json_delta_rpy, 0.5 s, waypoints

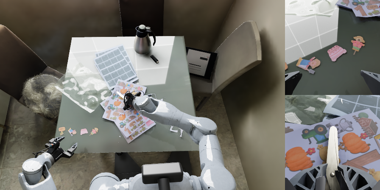R 523 147 32, 50 51 -69, 71 -70 -1, 16. L 259 466 89, 64 -31 -70, -45 -89 -1, 78. Camera 48 52 1146, 41 -1 -91, -5 -100 -1

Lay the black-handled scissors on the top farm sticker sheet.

{"right": {"position": {"x": 0.2, "y": 4.0, "z": -4.0}, "rotation": {"roll": -0.2, "pitch": -0.2, "yaw": 0.3}, "grip": 0.00}, "left": {"position": {"x": 0.3, "y": 0.3, "z": -0.2}, "rotation": {"roll": -0.2, "pitch": 0.2, "yaw": -0.2}, "grip": 1.00}}
